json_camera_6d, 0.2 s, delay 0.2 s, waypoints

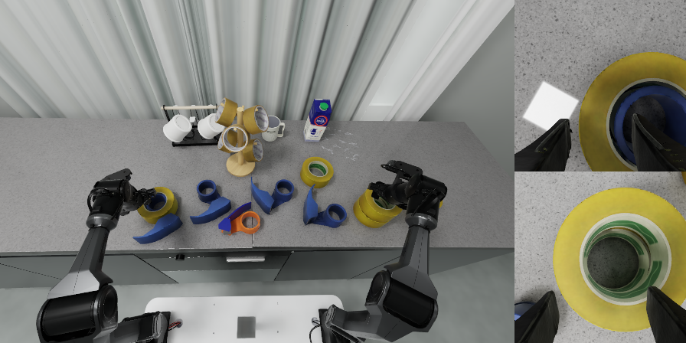R 423 84 730, 15 21 97, 90 37 -22, 56. L -405 108 748, -24 24 94, 85 -42 32, 44. Camera 783, 4 -57 -82
{"right": {"position": [0.423, 0.084, 0.730], "rotation": [0.403, -0.906, 0.132, 0.904, 0.370, -0.216], "gripper": 0.056}, "left": {"position": [-0.405, 0.108, 0.748], "rotation": [-0.470, -0.877, 0.102, 0.850, -0.419, 0.318], "gripper": 0.044}}

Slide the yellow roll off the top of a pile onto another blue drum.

{"right": {"position": [0.405, 0.076, 0.734], "rotation": [0.347, -0.928, 0.136, 0.930, 0.322, -0.175], "gripper": 0.056}, "left": {"position": [-0.403, 0.116, 0.743], "rotation": [-0.465, -0.875, 0.134, 0.854, -0.404, 0.327], "gripper": 0.044}}
